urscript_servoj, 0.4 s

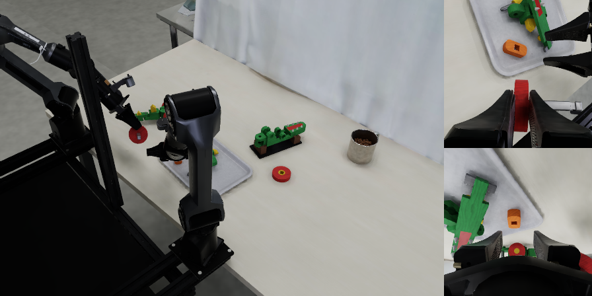R joints 51 88 -23 32 -14 -21, 153 -20 73, 36 54 -76, -81 58 3, 43. L joints -43 51 -12 -52 21 22, 115 110 128, 27 -64 -72, -43 -75 50, 14. Camera -424 -796 967, 52 52 -68, 71 -70 0
servoj([0.8879, 1.5384, -0.3950, 0.5607, -0.2422, -0.3729]) # right
rq_move(144) # right
servoj([-0.7423, 0.8971, -0.2043, -0.9112, 0.3727, 0.3908]) # left
rq_move(220) # left

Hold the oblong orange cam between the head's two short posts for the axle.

servoj([0.8719, 1.6467, -0.3987, 0.4643, -0.3287, -0.2808]) # right
rq_move(148) # right
rq_move(255) # left
